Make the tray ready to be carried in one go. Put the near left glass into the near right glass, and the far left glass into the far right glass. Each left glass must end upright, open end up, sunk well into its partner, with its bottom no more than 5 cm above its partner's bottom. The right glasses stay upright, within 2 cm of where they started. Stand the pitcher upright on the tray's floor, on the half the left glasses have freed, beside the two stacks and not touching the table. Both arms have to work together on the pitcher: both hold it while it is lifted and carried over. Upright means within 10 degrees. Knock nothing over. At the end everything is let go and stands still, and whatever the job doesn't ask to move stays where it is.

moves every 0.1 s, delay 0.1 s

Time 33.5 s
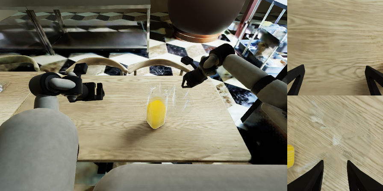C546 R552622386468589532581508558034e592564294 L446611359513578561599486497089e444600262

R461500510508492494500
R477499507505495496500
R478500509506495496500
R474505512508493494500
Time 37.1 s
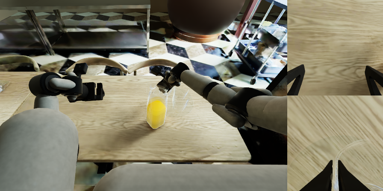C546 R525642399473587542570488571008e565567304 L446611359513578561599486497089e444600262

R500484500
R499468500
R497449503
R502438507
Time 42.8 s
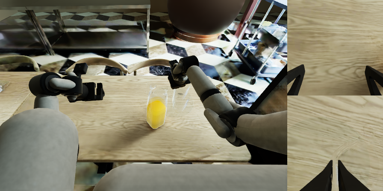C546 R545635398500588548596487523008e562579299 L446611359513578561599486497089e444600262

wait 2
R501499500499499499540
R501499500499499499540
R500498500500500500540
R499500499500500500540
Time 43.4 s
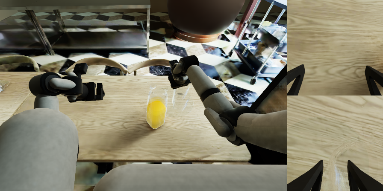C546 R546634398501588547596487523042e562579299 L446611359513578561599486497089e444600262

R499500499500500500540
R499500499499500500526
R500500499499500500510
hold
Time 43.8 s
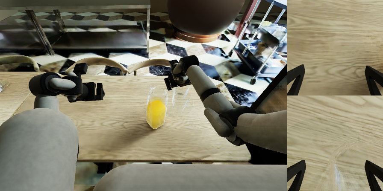C546 R546634398500588547596487523088e562579299 L446611359513578561599486497089e444600261

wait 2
R499485497502499501500 L507501498503503500500
R498469494503498502500 L514502495506507499500
R500474495502498502500 L512505493504507499500
R505479489503498502500 L512507492503507499500
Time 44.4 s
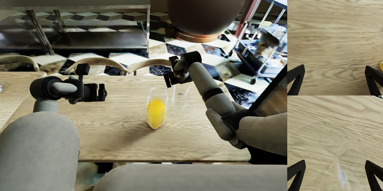C546 R544627398497586550596489525088e564581297 L450611358518575564598485491089e441600257

R505479479504496503500 L518505493506509498500e488496477
R504480481504496503500 L518505492505509499500e490496479
R505490477507494505500 L516508491505509499500
R506492471511492509500 L518505493507511498500
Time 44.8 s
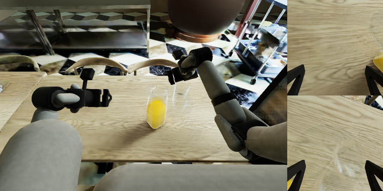C546 R544616391489581558595492530088e573587289 L457613356529567568596482477089e435598248

R510497463511490510500 L520507490507512499500
R512499462510491509500 L519507490507512499500
R509499475507494505500 L513505493504508499500
R504498474507494506500 L513506493504508499500
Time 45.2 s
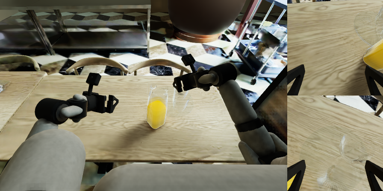C546 R547613380473570566592497540088e584595274 L464615354540560569591482463089e431595241

R503491469511491509500 L518504493507510499500e486486486
R504496475507493506500 L514506492504508499500e486486489
R502504475505493505500 L514507491504508499500
R498494473511491509500 L518504492507511498500
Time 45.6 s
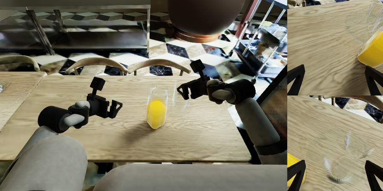C546 R548610370459556572587502549088e592598256 L470615352550552570585485450089e427591236

R498493467513490510500 L521509490507513498500
R493501464510489510500 L521509490507512498500
R487497464510490509500e509496456 L522508490508512498500
R485495464509491508500e525480465 L525509488508513497500e492490498
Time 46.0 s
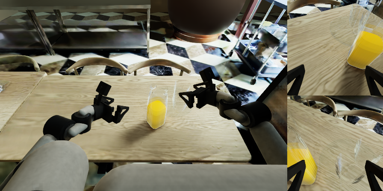C546 R546606358443534574580502560088e597597240 L479617349563541566575489434089e425589234

R486497469506493506500 L520508490506510498500e492490501
R488498475506495504500 L516508492506510499500
R484497478506495504500 L517505493506510499500
R484498480505494504500 L514506494505508499500
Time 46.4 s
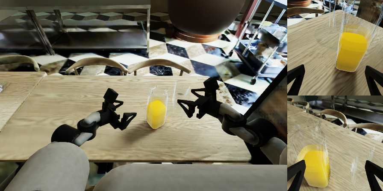C546 R540604348434521572574502567088e606588233 L487621345574533559564493424089e424588233

R487499483504495503500 L511500497505507499500
R492499489502497502500e511486503 L506500499503504500500
R492500491501497501500e509488504 L505500499503503500500
R493498493502498501500 L506499499503503499500e495494506
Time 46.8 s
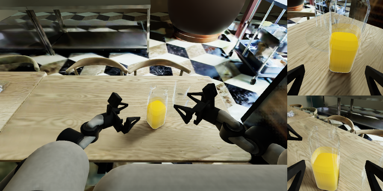C546 R537603344430516570571502571088e610583233 L490621344578529555559496419089e424588234

R493497493503498502500 L506500498502503499500e495494507
R494498493502498502500 L503500499502503501500
R493499493502498502500e504494502 L503500500503503500500
R492499493502498501500e505492504 L505501498502504500500
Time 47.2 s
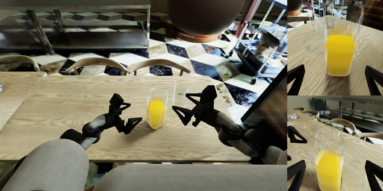C546 R534602341428511568569502572088e611582233 L493621343581526553555498417089e423587236

R494500494502498500500 L505501498502503500500
R498498498 L503498500
hold
Re503495503 Le497495504
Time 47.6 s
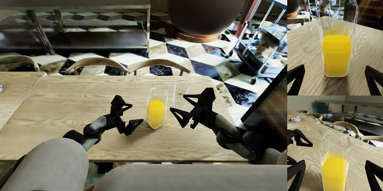C546 R533602340427509568568501573088e612581233 L494622342582525551553499415089e423587236

Re503495503 Le497495504
hold
hold
hold
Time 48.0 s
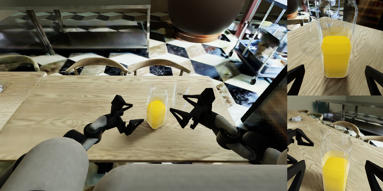C546 R532602340426509567567501574088e612582234 L494622343582525551553500415089e423587237

R493500509 L510502506
R484500517 L521503512
R479496525 L526501517
R477493526 L524499519
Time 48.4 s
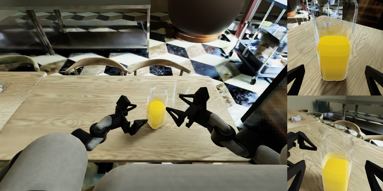C546 R528604344427510567568501574088e610584237 L500624344582526550552499415089e425589240

R486494516e493505520 L514498513
R488494514e496501519 L512498511
R488498515 L514501510
R485497515 L516501511
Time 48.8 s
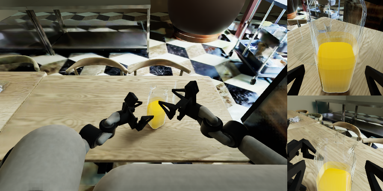C546 R522603350426510567567501574088e606588245 L506625349582525551553500415089e429593245

R490496510 L511499508
R492498507 L508499507
R493500507e498497512 L508500505
R492500507e499496513 L508500505
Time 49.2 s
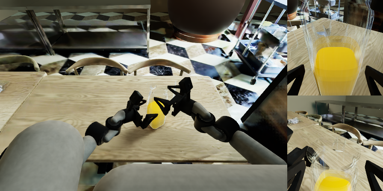C546 R518603354427509567568501574088e602591249 L510625352582525551553500415089e433595248

R494497507 L506500505
R495495507 L506500505
R493498505 L507500504
R494499505 L507499504
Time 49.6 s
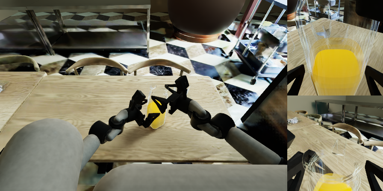C546 R516603357427509567568501574088e601591253 L513626354582525551553500415089e435596249

R495499503 L505499503
R497499502e501496505 L502499502
Re502495504
hold
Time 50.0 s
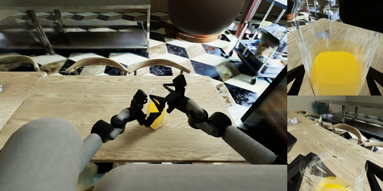C546 R514603358427509567568500574088e600591254 L514626354582525551553500415089e436597250

hold
hold
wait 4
R500499500500500501460 L501499500500500500460
R500499500500500501460 L500499500500500500460
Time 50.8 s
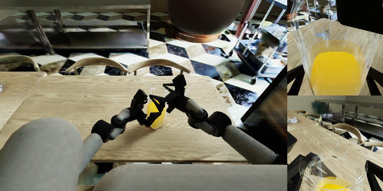C546 R514603358427509567568501574082e600591255 L514626354582525551553500415084e436597250

R500499500500500500460 L499499500500500500460
R500499500500500500460 L499499500500500500460
R500499499500500500460 L500499500500500500460
R500499500500500500460
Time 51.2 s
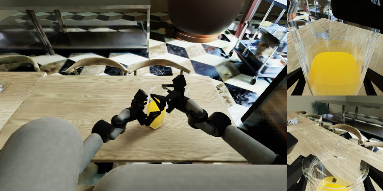C546 R514603358426509567567501574073e601590255 L514626354582525551553500415079e436597250

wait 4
R500487500 L500487500
R500475500 L500475500
R501456504 L503457504
R502441510504499501490 L503441511503500499490
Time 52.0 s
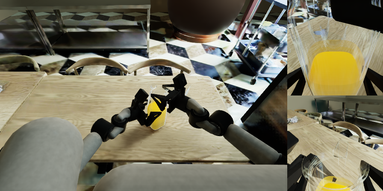C546 R514601357427513567568503573073e602589256 L515624353582528550553497415079e435596251

R505447523505499501490e509479525 L505447526505500499490
R508463532505500500490e504482527 L508464534504500499490
R509477532 L510478534
R510483534 L510484535
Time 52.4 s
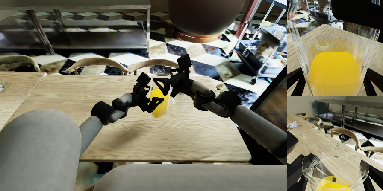C546 R517588365427512567568503574073e604583263 L517611361582528550552498415079e435594259

R511485537503500501490 L510485540504499499490
R511485539504500501490 L511485541504500498490
R510486537504500501490 L510485539504500498490
R508483533504500501490 L509484535504499499490
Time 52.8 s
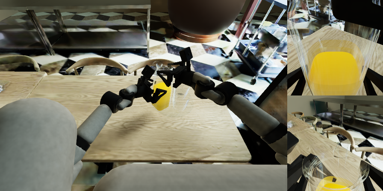C546 R522590380427512567568504573073e601583271 L522613376582528549552496415079e443594271

R508482528504500500490 L507482530504499499490
R506482523505500500490 L506483526504499499490
R504483516505500500490 L504484519504500499490
R504484514504500501490 L503485516504500499490
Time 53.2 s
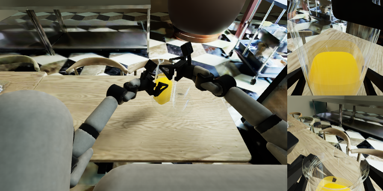C546 R524589388427512567568503573073e598582276 L524612384582528549552497415079e448593278

R503484513504500501490 L503485516504499499490
R503484513504500501490 L503484515504499499490
R503483512504500500490 L502484514504499499490
R502483511504500500490 L502484514504499499490
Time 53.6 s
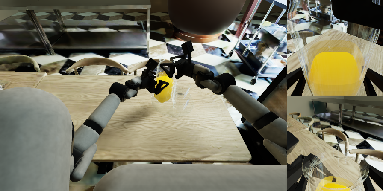C546 R525590391427512567568503574073e596582278 L525613387582528550552497415079e451592281

R502483511504500501490 L502484514504500499490
R502483511504500501490 L502484514504499499490
R501483509504500501490 L501483511504499499490
R500482506504500501490 L500482508504499499490
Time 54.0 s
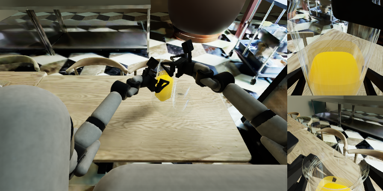C546 R526590394427513567568504573073e595582279 L526613390582528549552497415079e452591283

R500482504504499501490 L500483507504499499490
R500482504504499501490 L500483506504499499490
R500482504504500501490 L500483506504499499490
R500483504504500501490 L500483506504500499490
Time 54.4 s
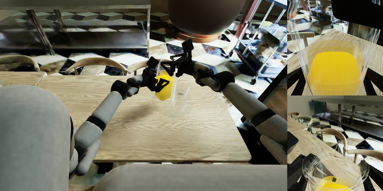C546 R526590394427512567568503574073e595581280 L526613390582528550553497415079e452591283

R500485503504500500490 L500486505503500499490
R500490502 L500490503
R500495500 L500496501
R500498500
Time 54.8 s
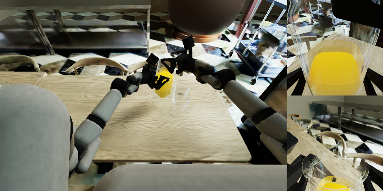C546 R526586395426510567567501574073e595581280 L526609392582526551553500415079e453591284

R500498500
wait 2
R503510499 L503511499
R506521499 L506522498
R505521499 L505520497
R504523498 L504523495
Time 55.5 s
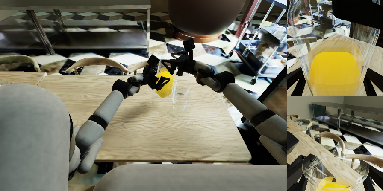C546 R528590395427509567568500574073e595582279 L528614392582526551553500415079e454591284

R504520498 L503520497
R505520498 L504520497
R503520498 L503520496
R501516499 L501517497
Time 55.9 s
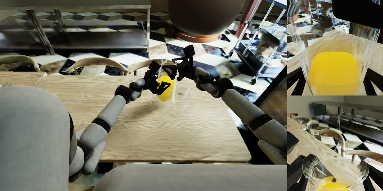C546 R529596394427509567568500574073e594584278 L529619391582526551553500415079e456592284

R501513499 L500513498
R500510499 L500510497
R500510499 L499511497
R500511499 L500512498
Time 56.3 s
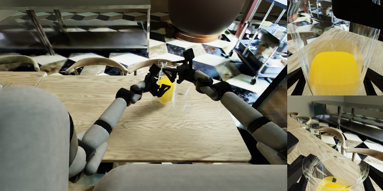C546 R529598394427509567567500574073e593585278 L529622391582525551553501415079e458593284

R500513499 L500513498
R500512499 L499512497
R499508499 L499508497
R500507499 L499507497
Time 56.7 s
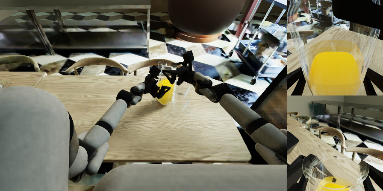C546 R529600394426508567567500574073e593586277 L529624391582525551553501415079e458593284

R500507499 L499507497
R499506499 L499507497
R499507499 L499507497
R500507499 L499507497
R500505499 L499507497
R500505499 L500505498
R500505499 L500504498
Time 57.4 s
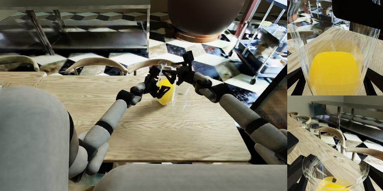C546 R529601394426508567567500574073e592586278 L529624391582525551553501415079e458593284

R500504499 L500503498
R500504499 L500503498
R500504499 L500503498
R500503499 L500503498
R500503499 L500503498
R500503499 L500502498
R501502499499500500518 L500502498499500500514
R501502500499500500518 L501502498499500500512
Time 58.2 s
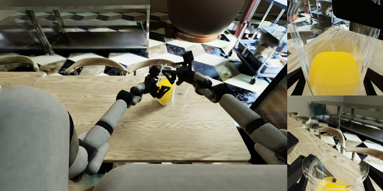C546 R529601394426508567567500574073e592586278 L529624391582525551553501415079e459593284

R500502499499500500517 L501502498499500500511
R498499499
R498497499 L500498501
R499497499 L500498501
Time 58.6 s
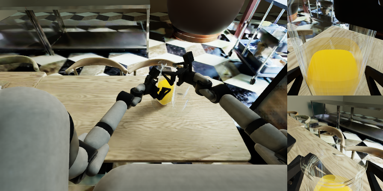C546 R530602395427509568568500574088e592586278 L529625391582525551553500415089e459594283

R499498499 L501498501
R499498500 L500498500
L500498500
L500498501
L500498501
L500498501
L500498500
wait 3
R504499496 L495499498
R509499492 L490499495
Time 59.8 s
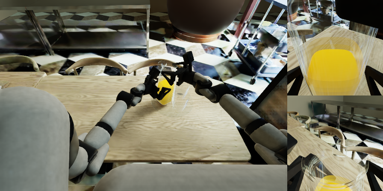C546 R529601394426508567567500574088e593586276 L529625391582526551553500415089e457594282

R516500486 L482497489
R523501483 L476499484
R526497479 L471499481
R524494479 L472498481
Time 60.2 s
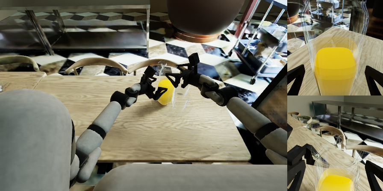C546 R535600388426509567567501574088e598585272 L523622387582525551553501415089e452594279

R522495483 L476498484
R516497489 L483500488
R512496490 L487500489
R510494491 L489499490
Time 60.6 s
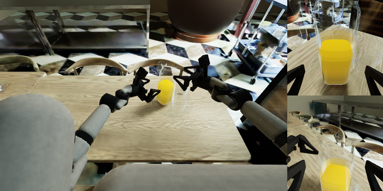C546 R541599382426510567567501574088e605582266 L514620382582525552553500415089e445594273

R511493493 L489499492
R509495494 L491500493
R507495495 L493500493
R507496495 L494500493
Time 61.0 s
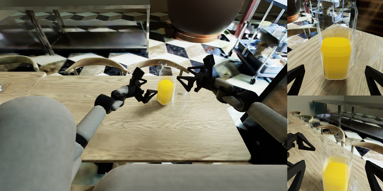C546 R545597379426510566567502574088e608580263 L511618380582525551553500415089e442594271

R508495496 L493500494
R507495496 L493501494
R505496497 L495501495
R503497499 L497501496
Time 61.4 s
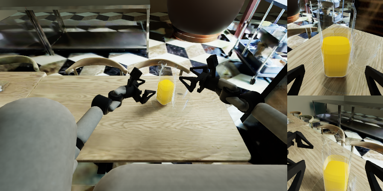C546 R546596377426510567567501574088e609579261 L509618379582525552553500415089e440594269

R502498500 L499501497
R502497500 L499501498
R502497500 L499501498
R502497501 L499501498
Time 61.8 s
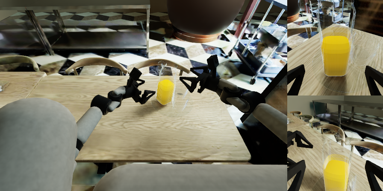C546 R547596377426510567567501574088e610578261 L508618378582525551553500415089e440593269

R501498500 L500501498
hold
hold
hold
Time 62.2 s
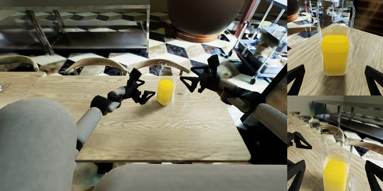C546 R547596377426509567567501574088e610578261 L508618378582525551553500415089e440594269

hold
hold
hold
hold
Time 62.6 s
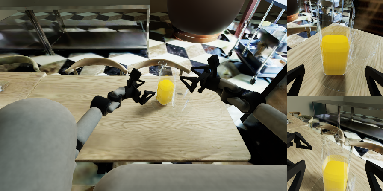C546 R547596377426509567567501574088e610578261 L508618378582526551553500415089e440594269

hold
hold
hold
hold
